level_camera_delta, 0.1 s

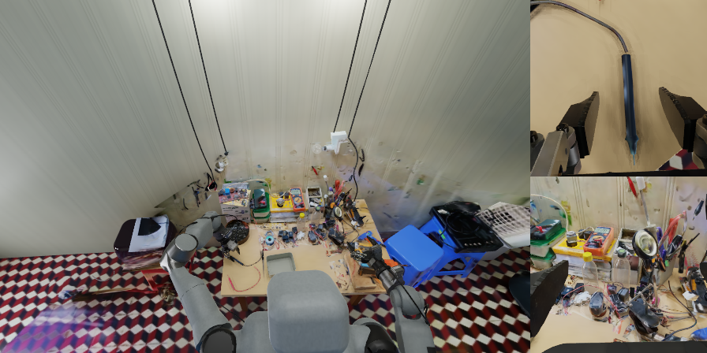R 386 984 550, -27 23 93, 96 -2 28, 100. L -210 1285 616, 32 93 -20, -55 0 -84, 49. Camera 1334, -2 71 70, 100 3 0

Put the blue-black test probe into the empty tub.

R499500500 L504517498500500500479
